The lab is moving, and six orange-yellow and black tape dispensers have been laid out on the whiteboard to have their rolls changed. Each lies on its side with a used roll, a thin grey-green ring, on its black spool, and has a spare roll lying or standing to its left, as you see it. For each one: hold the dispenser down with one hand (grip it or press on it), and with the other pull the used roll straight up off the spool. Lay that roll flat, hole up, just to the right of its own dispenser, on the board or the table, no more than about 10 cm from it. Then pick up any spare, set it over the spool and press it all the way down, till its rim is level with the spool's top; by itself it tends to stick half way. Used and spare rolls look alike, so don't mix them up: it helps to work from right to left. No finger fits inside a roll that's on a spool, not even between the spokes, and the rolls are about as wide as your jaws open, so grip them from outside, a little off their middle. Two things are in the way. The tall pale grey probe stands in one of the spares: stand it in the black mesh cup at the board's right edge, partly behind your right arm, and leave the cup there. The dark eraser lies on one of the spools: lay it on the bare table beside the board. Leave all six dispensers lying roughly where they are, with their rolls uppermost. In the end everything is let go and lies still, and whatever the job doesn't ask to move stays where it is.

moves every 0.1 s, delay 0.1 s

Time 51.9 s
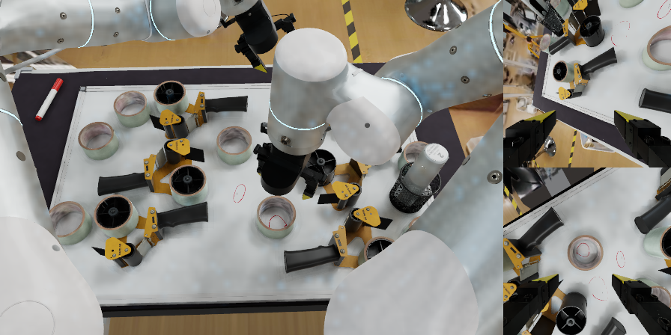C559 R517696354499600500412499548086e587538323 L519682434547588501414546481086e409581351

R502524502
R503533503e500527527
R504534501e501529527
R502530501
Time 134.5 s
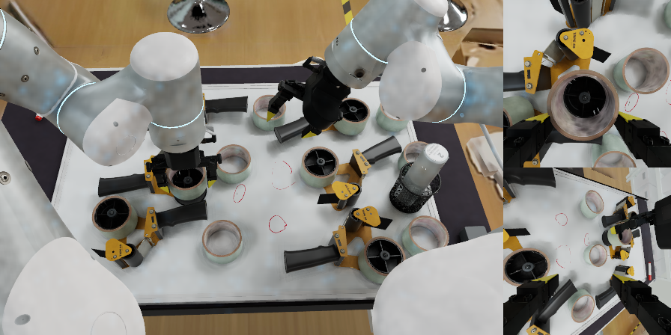C559 R517682384453588499413454516086e626571308 L464702360496600497598504518085e412539327

L499515501
L499517500e489518511
L499515500e485519509
L500512503
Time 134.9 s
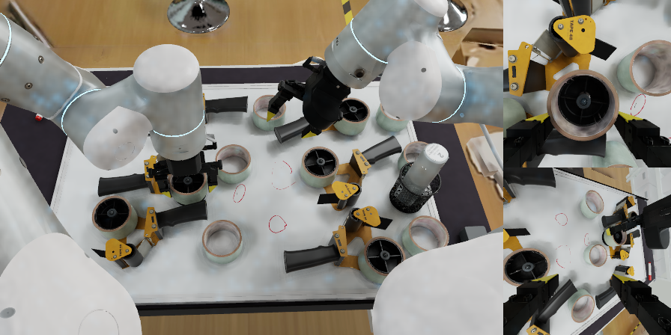C559 R517682384453588499413454516086e626571308 L464709360497600498598504518085e408545332

L499510502
L499508501
L499505501e492508502
L499505501e490508501
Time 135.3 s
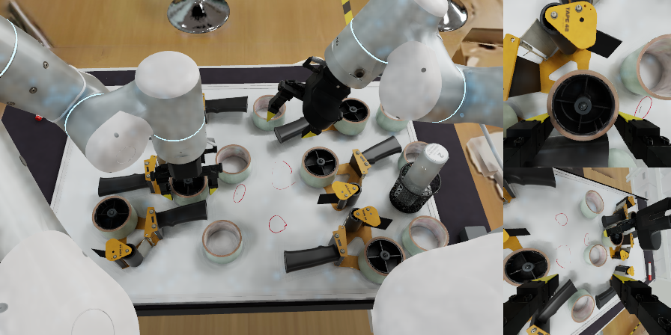C559 R517682384453588499413454516086e626571308 L464712360497600497598503518085e407549334

L500503501
L500503501
L500501501
L500500501
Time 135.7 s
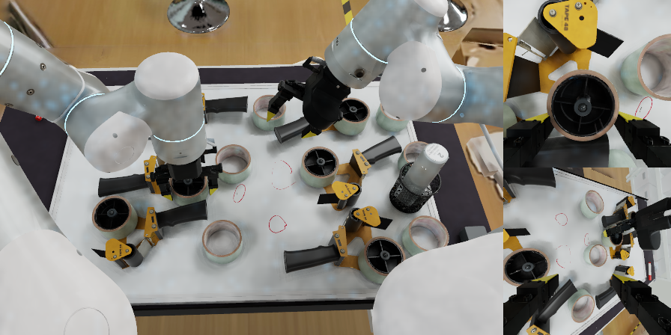C559 R517682384453588499413454516086e626571308 L464712360497600498598503518085e404550334

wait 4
L500500501500499500514
hold
L500497498
L501495494
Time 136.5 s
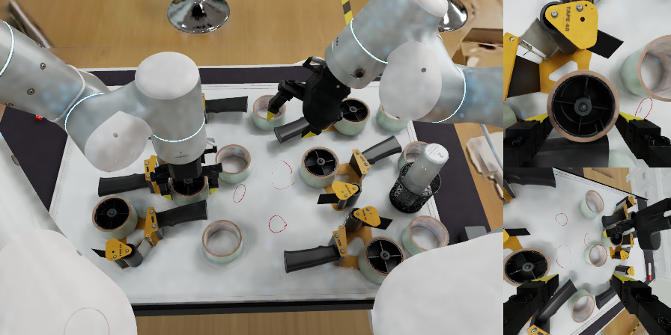C559 R517682384453588499413454516086e626571308 L464712360497600498598503519086e404550333

L502481492
L502469491
L503451496e477472458
L504441498e472470448
